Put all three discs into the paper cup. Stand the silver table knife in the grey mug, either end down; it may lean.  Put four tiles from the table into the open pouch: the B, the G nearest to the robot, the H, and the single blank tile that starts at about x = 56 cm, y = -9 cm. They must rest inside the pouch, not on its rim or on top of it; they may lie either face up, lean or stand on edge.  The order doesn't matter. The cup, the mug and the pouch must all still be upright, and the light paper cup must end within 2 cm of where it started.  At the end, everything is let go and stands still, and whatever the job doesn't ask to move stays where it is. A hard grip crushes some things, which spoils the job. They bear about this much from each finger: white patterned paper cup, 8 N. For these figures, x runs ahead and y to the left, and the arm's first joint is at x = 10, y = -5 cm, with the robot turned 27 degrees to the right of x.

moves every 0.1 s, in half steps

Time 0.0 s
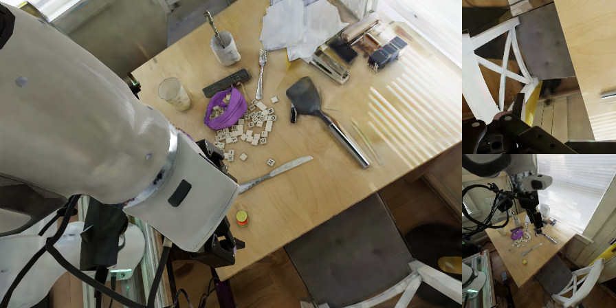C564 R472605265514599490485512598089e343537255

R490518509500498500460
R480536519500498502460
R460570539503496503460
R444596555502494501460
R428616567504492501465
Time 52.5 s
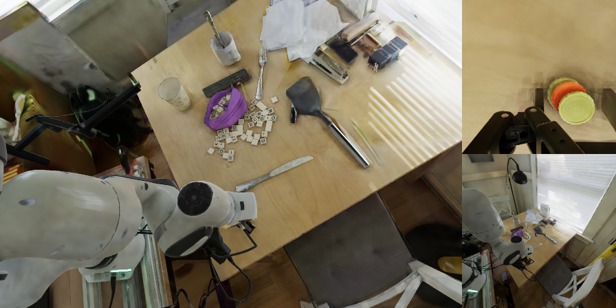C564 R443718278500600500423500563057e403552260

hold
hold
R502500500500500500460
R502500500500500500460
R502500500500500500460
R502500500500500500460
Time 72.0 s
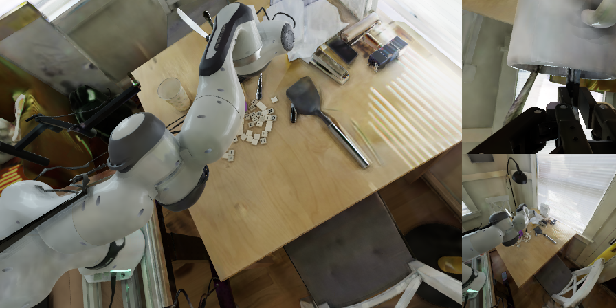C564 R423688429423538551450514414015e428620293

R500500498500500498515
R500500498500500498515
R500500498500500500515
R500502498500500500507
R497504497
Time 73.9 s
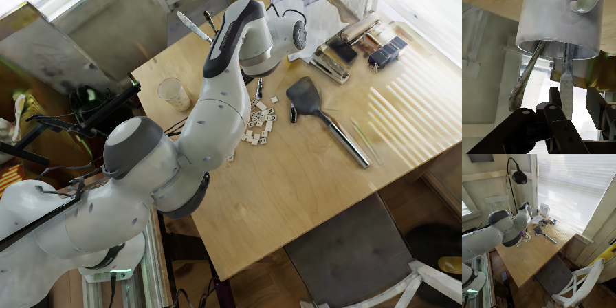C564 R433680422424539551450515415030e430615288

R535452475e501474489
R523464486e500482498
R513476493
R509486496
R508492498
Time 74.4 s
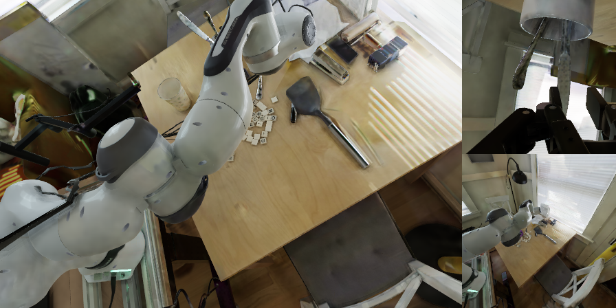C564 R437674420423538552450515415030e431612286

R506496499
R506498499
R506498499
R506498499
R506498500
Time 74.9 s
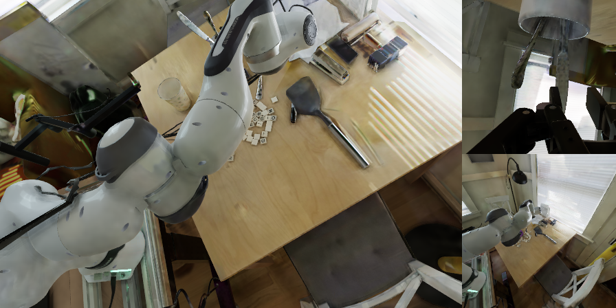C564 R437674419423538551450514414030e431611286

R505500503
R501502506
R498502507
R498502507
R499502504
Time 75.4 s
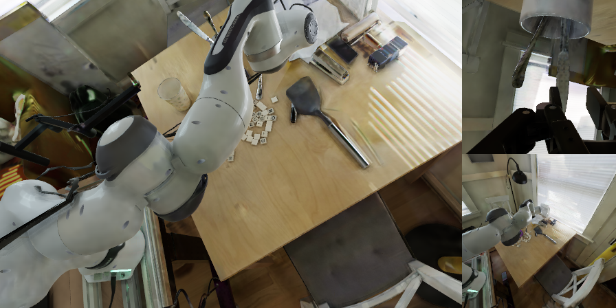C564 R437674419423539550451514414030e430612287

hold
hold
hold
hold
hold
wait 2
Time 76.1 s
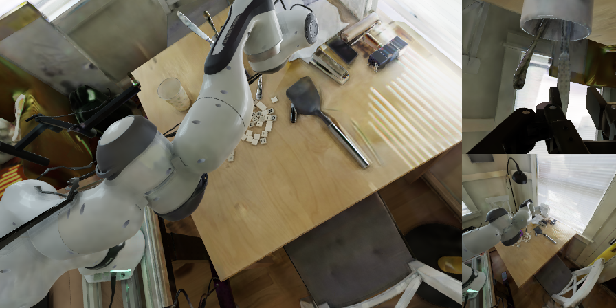C564 R438674419423539551450514414030e430612287

hold
hold
hold
hold
hold
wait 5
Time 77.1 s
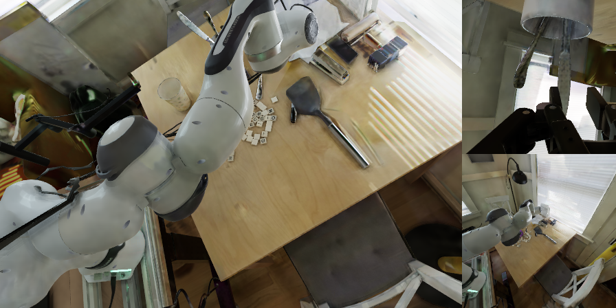C564 R438674419423538551450514414030e430612287

hold
hold
hold
hold
hold
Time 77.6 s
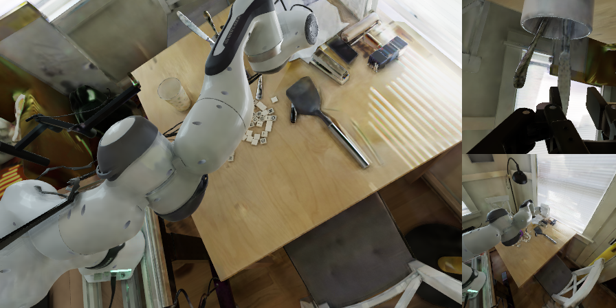C564 R438674419423538551450514414030e430612287

done
